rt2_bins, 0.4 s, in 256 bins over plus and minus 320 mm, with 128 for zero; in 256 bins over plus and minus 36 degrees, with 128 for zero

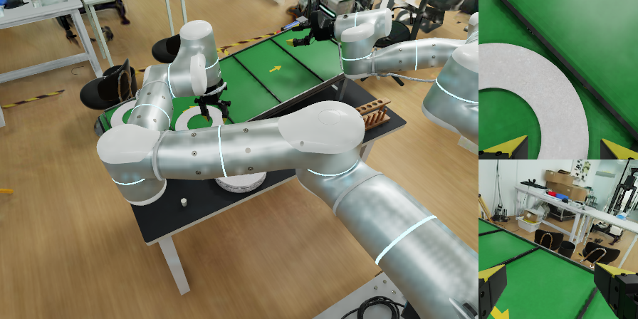R 938 -252 265, 75 57 -34, 65 -74 17, 85. L 771 198 123, 0 -12 -99, -70 -71 9, 59. Camera -86 567 958, 57 -31 -76, -49 -87 -1

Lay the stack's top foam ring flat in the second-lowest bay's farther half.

0 128 128 128 128 128 128 0 118 131 129 130 129 128 76
